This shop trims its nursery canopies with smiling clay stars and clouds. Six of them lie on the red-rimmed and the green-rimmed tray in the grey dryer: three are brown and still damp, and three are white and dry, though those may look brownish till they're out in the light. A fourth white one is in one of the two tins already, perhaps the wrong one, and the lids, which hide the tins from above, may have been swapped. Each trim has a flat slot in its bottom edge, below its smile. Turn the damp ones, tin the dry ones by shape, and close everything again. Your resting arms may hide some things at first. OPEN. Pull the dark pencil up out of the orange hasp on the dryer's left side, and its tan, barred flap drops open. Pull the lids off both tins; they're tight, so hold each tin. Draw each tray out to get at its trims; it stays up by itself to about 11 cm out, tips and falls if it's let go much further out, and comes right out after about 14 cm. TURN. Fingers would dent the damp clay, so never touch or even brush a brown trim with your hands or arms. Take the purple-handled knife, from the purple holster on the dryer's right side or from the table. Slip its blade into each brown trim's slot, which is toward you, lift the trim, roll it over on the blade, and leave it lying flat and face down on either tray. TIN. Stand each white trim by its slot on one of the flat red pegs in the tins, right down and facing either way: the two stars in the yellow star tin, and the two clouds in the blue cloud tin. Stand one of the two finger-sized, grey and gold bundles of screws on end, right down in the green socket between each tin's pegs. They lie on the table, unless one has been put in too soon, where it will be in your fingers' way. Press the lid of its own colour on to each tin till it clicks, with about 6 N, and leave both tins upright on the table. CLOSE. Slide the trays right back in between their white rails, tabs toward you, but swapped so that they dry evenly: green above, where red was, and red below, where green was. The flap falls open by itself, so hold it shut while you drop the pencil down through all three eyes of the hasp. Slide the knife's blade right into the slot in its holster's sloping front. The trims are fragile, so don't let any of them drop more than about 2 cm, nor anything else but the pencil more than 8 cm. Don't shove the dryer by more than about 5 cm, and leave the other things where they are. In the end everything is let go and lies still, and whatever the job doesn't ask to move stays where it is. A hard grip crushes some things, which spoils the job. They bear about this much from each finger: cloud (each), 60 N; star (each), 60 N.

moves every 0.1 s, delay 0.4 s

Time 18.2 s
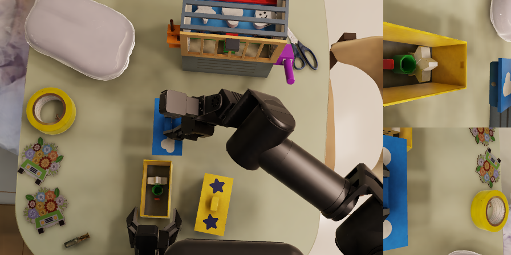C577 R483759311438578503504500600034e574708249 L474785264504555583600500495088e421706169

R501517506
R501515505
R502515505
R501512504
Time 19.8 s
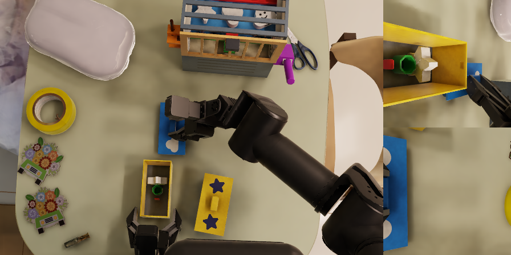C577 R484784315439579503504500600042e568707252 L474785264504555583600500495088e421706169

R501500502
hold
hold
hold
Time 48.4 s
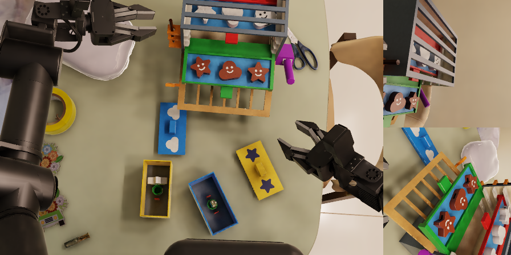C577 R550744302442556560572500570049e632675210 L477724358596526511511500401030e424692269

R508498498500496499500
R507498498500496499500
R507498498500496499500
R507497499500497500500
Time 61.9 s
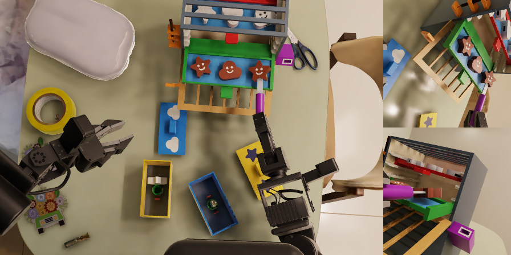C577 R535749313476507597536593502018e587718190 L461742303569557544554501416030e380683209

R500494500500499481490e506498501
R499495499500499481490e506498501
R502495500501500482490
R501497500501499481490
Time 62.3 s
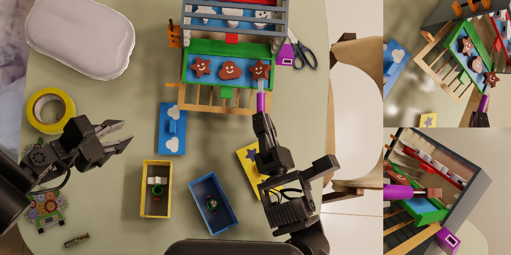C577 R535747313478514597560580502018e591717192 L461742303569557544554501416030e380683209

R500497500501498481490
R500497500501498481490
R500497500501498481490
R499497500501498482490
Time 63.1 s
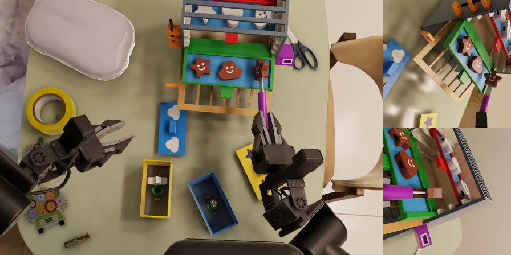C577 R537746313487524596593535504018e598714196 L461742303569557544554501416030e380683209

R501497501501499482490
R500496501502499482490
R500497500503498481490
R499497500502498481490
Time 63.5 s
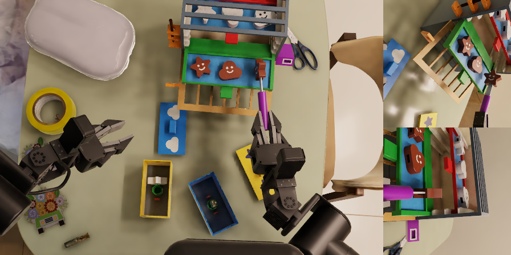C577 R537746313492526596600508506018e600713199 L461742303569557544554501416030e380683209

R500497501502498481490
R499495501503498482490
R500497500503499482490
R498497500502499482490
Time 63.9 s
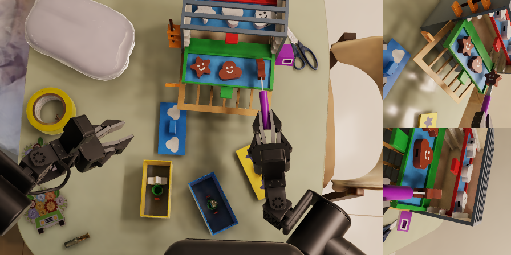C577 R538746313498525597598480507018e601713203 L461742303569557544554501416030e380683209

R498497501502498481490
R498496501503498482490
R498498500503499482490e494503507
R498500500503499481490e493504507
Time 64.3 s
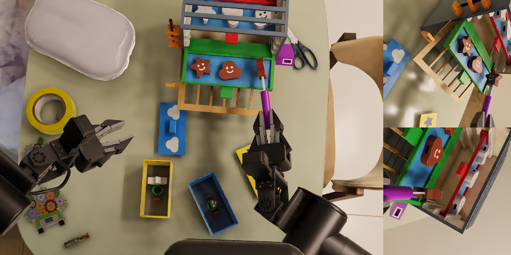C577 R539746313504522597588454507018e602712207 L461742303569557544554501416030e380683209

R497501500503499482490
R499503500503499481490
R498503500503499481490
R498503501503499481490
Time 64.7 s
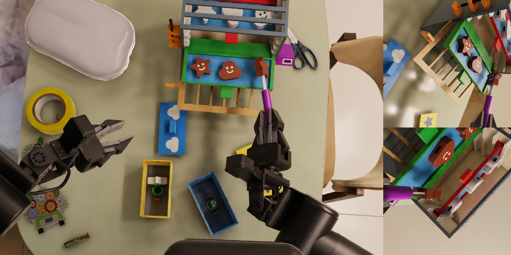C577 R540745314508517598572431506018e600713211 L461742303569557544554501416030e380683209

R498503501503499482490
R498503501503499481490
R498503500503499481490
R497503500503499481490
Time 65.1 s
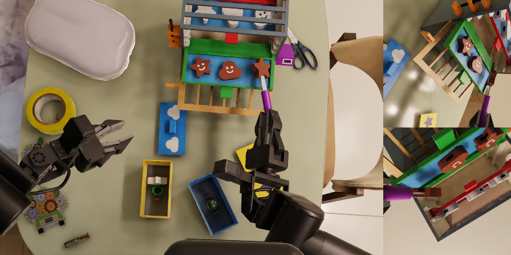C577 R540747314512511599550414504018e598714216 L461742303569557544554501416030e380683209

R498504500503499481490
R497504501504500481490
R498504501504500481490
R497502500502499489490
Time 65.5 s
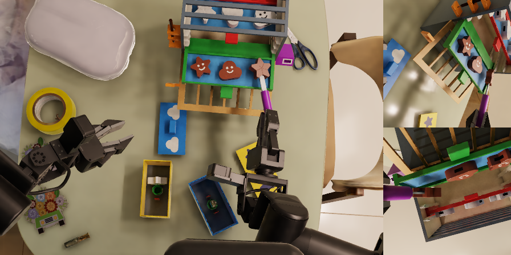C577 R540748314513504599525403500018e595714221 L461742303569557544554501416030e380683209

R498500500501499497490
Re498502496
hold
R499501498
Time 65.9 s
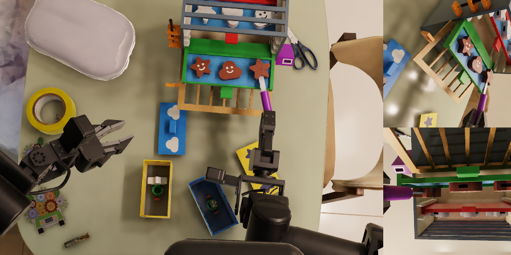C577 R540750315514496599500400496018e590715226 L461742303569557544554501416030e380683209

hold
hold
hold
hold
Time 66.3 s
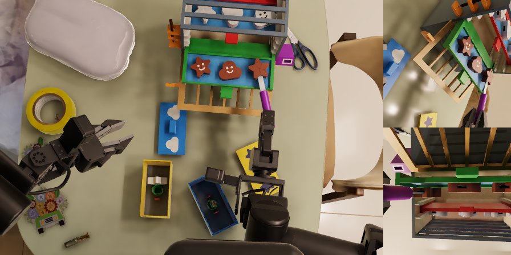C577 R540750315513495599498400496018e590715225 L461742303569557544554501416030e380683209

hold
hold
hold
hold
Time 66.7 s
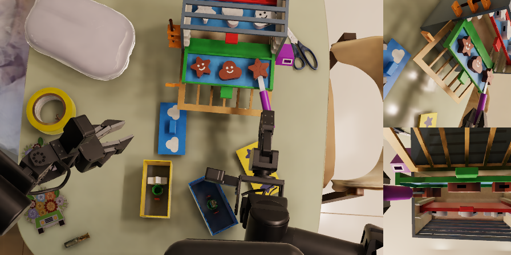C577 R540750315513495599499400495018e590715225 L461742303569557544554501416030e380683209

R500503500499500500490
R499506500
R499507501498499499490
R500508501
R501504501
R502503500
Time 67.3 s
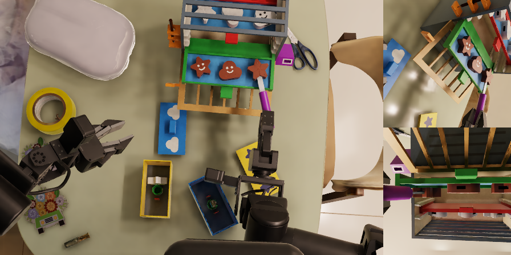C577 R539750315513496599499400496018e590715225 L461742303569557544554501416030e380683209

R502503496
R503503492
R503503490
R503503489
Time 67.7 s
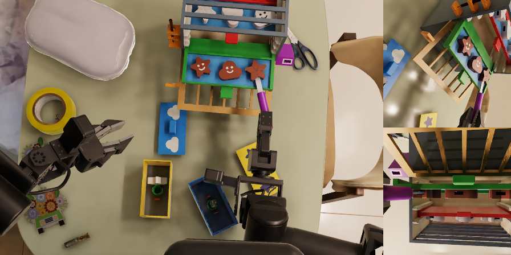C577 R539752315512497599498400497018e590715225 L461742303569557544554501416030e380683209

R504503485
R504503482e503503481
R504503483e502503481
R503504489
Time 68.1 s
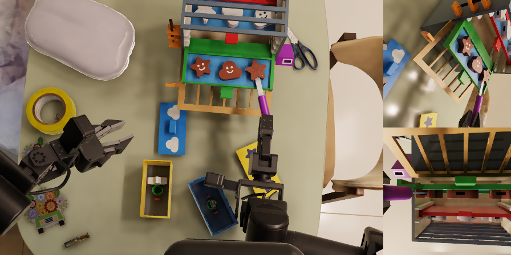C577 R539752312512497599498400497018e590716224 L461742303569557544554501416030e380683209

R503501493
R503500493501500500490
R503500492
R503501492
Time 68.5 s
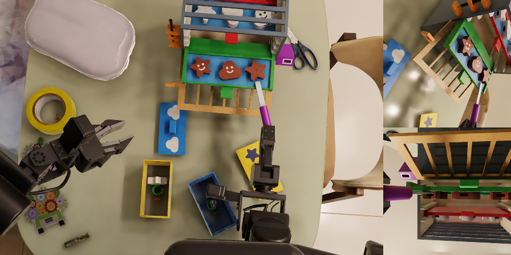C577 R540753306512497599498400497018e591716218 L461742303569557544554501416030e380683209

R503500493
R503500493
R503500495e499502490
R502500498e498502491
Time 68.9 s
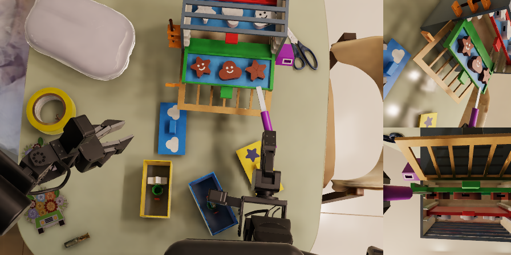C577 R541753303512497599498400497018e592717216 L461742303569557544554501416030e380683209

R502502498
hold
hold
hold
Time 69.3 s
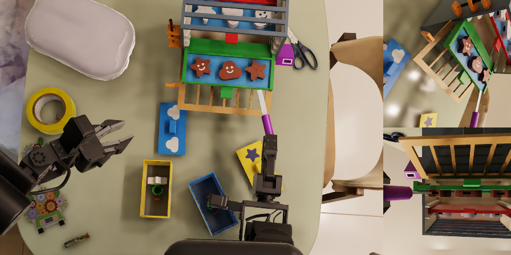C577 R541752301511496599498400496018e593717213 L461742303569557544554501416030e380683209

R486500501501501500490
R472501501
R466500501500501501490
R472499503
R478499504
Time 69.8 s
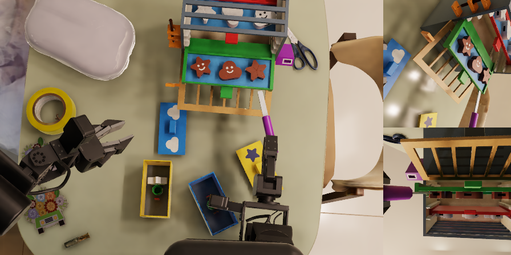C577 R541753301512496599498400497018e591717213 L461742303569557544554501416030e380683209

R483499504e480505498
R487500503501501500490e483504495
R493503503
R496501506
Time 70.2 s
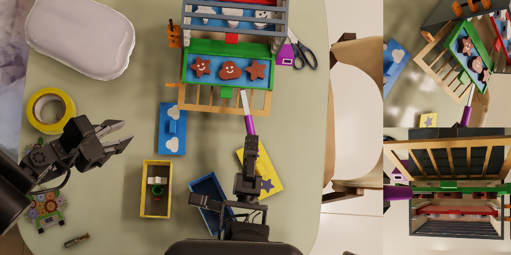C577 R530753302514496599498400497018e581721214 L461742303569557544554501416030e380683209

R498499508
R498499508
R498499509
R498499509
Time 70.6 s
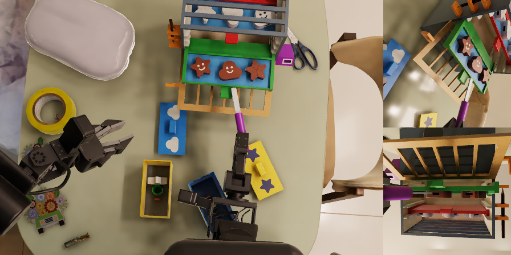C577 R525753303514496599498400496018e576722214 L461742303569557544554501416030e380683209

R499499506e497501497
R500500502e498501495
R501502498
hold
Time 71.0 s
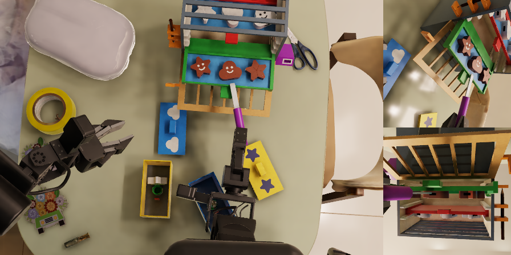C577 R524753306515496599498400496018e574722216 L461742303569557544554501416030e380683209

hold
hold
R499500501
R499499502
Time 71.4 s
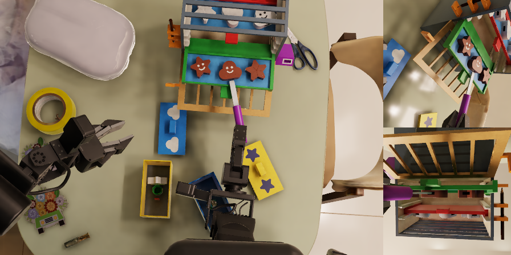C577 R524752307515496599499400496018e574722216 L461742303569557544554501416030e380683209

R498499505
R498499507
R498500505
R499500505
R499500507
R499499506e497501496
R499499503e497501494
R500503499
